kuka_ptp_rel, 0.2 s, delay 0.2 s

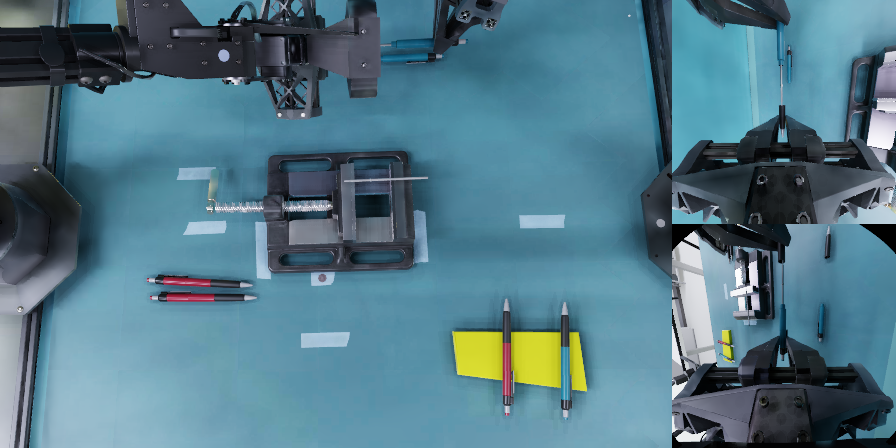R joints -48 20 5 35 77 -54, 220 -108 124, -47 34 -81, 86 0 -51, 8. L joints 19 11 18 35 35 -1, 213 39 120, 47 -35 -81, -87 0 -50, 8. Camera -156 1 782, 22 3 -98, -1 -100 -4

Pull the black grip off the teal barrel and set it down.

R: GRIP(0.0)
L: PTP_REL {A1 3.11, A2 -0.24, A3 2.23, A4 -9.08, A5 -2.48, A6 8.16}
L: GRIP(0.0)
